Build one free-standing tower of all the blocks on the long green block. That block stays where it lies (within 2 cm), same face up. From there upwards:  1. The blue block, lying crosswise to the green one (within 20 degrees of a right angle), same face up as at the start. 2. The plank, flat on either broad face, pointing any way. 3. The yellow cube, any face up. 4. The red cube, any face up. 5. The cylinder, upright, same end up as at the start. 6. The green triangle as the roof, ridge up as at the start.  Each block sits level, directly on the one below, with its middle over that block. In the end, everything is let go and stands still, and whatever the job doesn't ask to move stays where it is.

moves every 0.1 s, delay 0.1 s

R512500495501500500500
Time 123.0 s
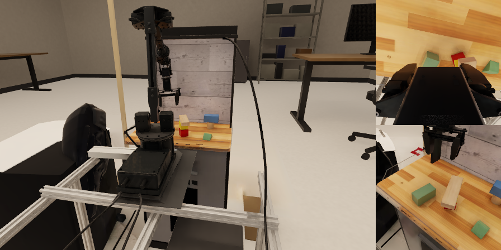C520 R481559461507598483400507497052

R525501489502500501500
R531502483
R534500483503502501500
R533500482503502500500
R532500481502502500500
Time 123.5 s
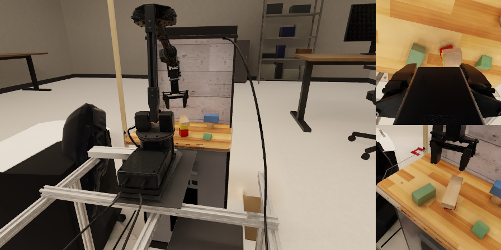C520 R490560455506598483400505497052

R533500478503501500500
R533501473503501500500
R533501471502502501500
R524500480502502501500
R521500478502502500500
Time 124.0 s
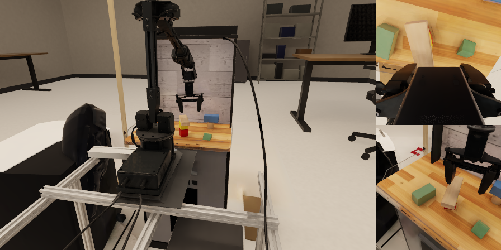C520 R503560445504599486400503497052

R522501472503501500500
R525501468503502500500
R523501465503502500500
R520501463503502500500
R517501465503502500500
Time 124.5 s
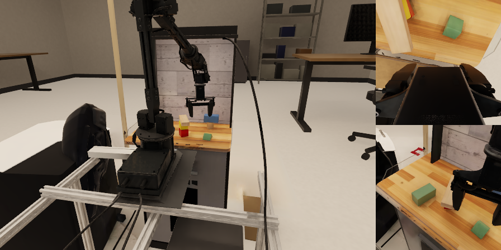C520 R512561431502599489400502496052

R514501465503503500500
R511501462503503500500
R509501466503503500500
R506501465503503500500
R503501465503502500500
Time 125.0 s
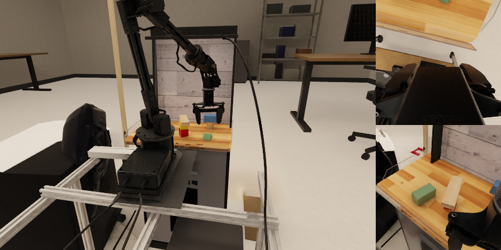C520 R517561415501600492400501495052

R501501470503503500500
R504501475503503500500
R506502479502503500500
R506502482502503500500
R504502485502502500500
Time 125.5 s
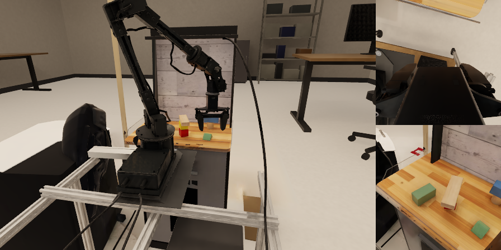C520 R518562403499600495400499495052

R503501488502503500500
R502501491
R502501492502501500500
R502501491
R502501491503501499500
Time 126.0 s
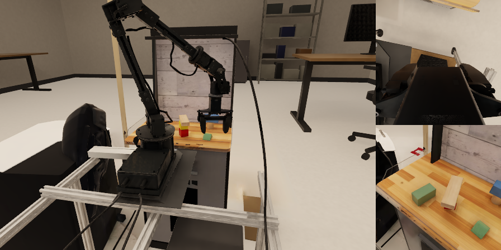C520 R519562399498600497400498495052

R501502492503502499500
R501501494501501500500
R501500496499500501500
R501500498
hold
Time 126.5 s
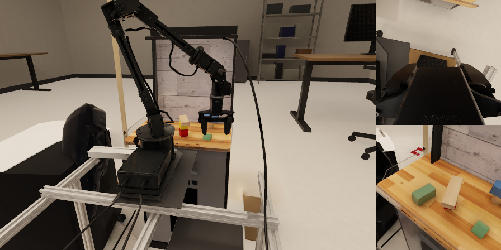C520 R520562397498600499400498496052

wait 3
R489501509
R479501519500499500500
R473501526500496500500
R472501528500495500500
R473501527500495500500
R473501528500495500500
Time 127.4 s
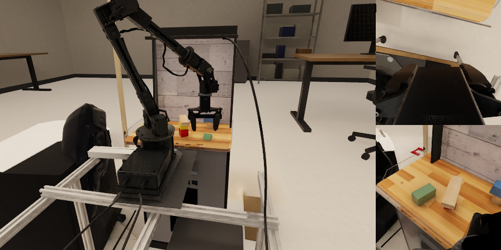C520 R512562407500600499400500497052

R474500530501495500500
R474500532501495500500
R483501521501496499500
R480501520500495500500
R476501524
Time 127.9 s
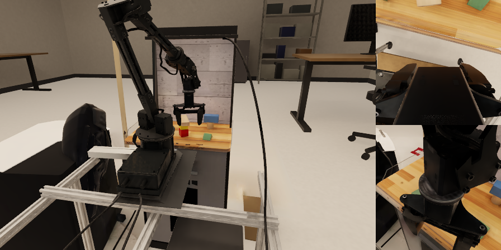C520 R501562418501600498400501496052

R472501529500496500500
R481501520501496500500
R480501520501496501500
R476501524
R471501528500497500500
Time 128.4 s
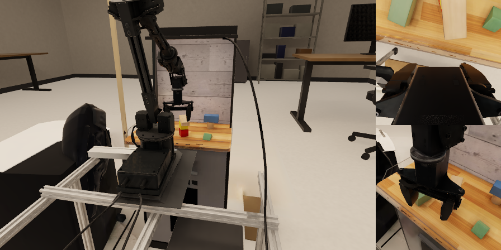C520 R491563428501600498400501496052

R480501518500496500500
R480502518500496501500
R476502523
R471503528
R480503517
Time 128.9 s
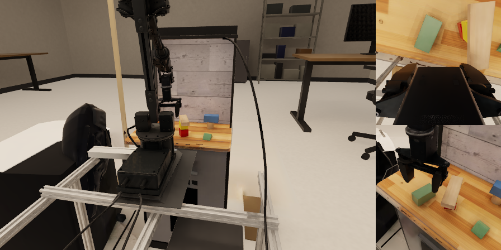C520 R481563439501600499400501496052

R481510515
R478516520
R476519522
R483523511
R490525503
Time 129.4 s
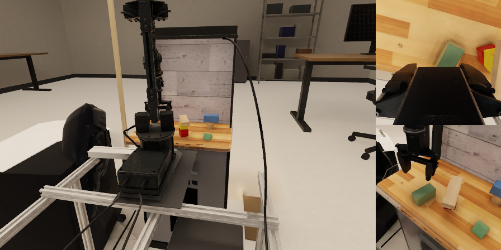C520 R472569449501600499400501494052

R494523499498500500500
R496517497
R497513497
R498512497
R498511497
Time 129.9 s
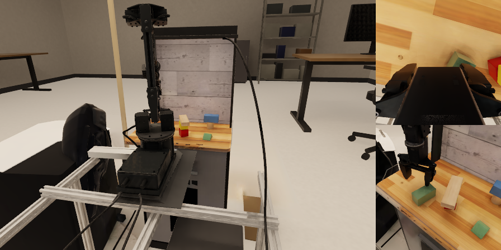C520 R470576451501600500400501494052

R498511496
R498507497
R497507496498501501500
R495509495498502501500
R498506497
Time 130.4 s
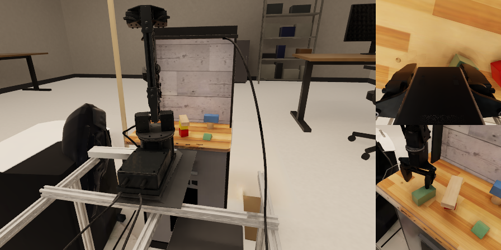C520 R470578451501600500400501494052

R501503499499499500500
R500504498
R499505497
R499504498
R499505498
R499505498
R499504497
R500505497
R499505498
R499504497
R499504498
R499505498
R499505498
R499504498
R499504498
R499505498
R499505498
R499504498
R499504497
R499505498
R499505498
R499504497
R499504497
R499505498
R499505498
R499504497
R499496499
R499487502500500500500
R505489503501498500500
R510494503501496500500
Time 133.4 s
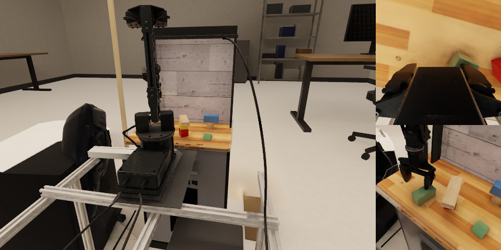C520 R470578450501600498400501495052

R511496503501497500500
R513497503
R511498503501499500500
R510498503
R508498502501499500500
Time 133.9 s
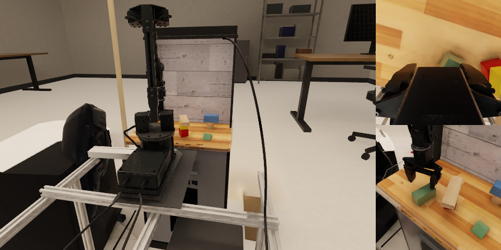C520 R474577451501600499400501491052

R502500501500500500500
R498501499
R498501500
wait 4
R499503499
R498505498
R498507496498499501500
R498507497
R498506497
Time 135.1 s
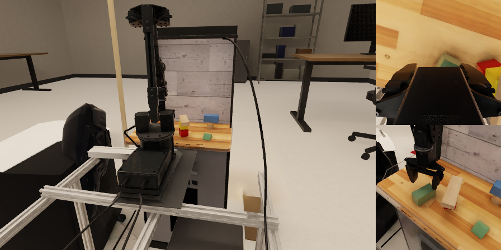C520 R475577451501600499400501490052

R497507497
R497509497
R497510496
R500500500500500500500
hold
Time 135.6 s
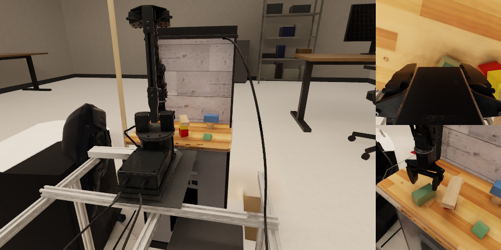C520 R475578451501600500400501490052

R499502498
R499502499
R499495501500500500500
R499488504501500500500
R502490494501503500486
R505495486500505500486
R506498484500506500492
R504500487499504500500
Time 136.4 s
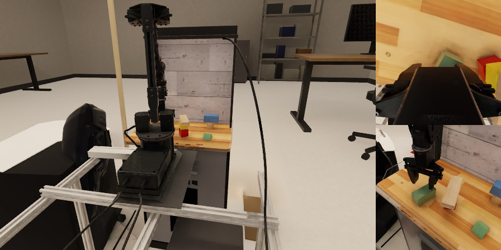C520 R475576449501600500400501493039

R504500489499504500500
R503500490500505501500
R503501489499505501500
R502501491500505501500
R502501491500505500500
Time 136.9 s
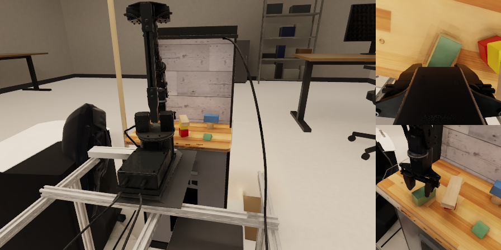C520 R476577443500600498400500498039

R502501491500505500500
R502501494501504501500
R501501497500500500500
R500500499499497499500
hold
